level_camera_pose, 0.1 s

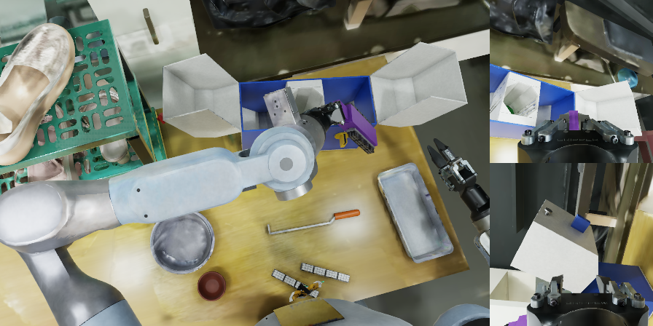R 447 960 315, -51 4 86, 12 99 2, 50. L 184 806 353, 45 67 59, 81 -58 5, 14. Camera 1178, 0 96 27, 100 0 0
R612740329449504586512599502050 L546701338545567559581442505014

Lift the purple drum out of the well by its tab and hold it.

R608741325443503582520597510050 L546708333546568558575436516000
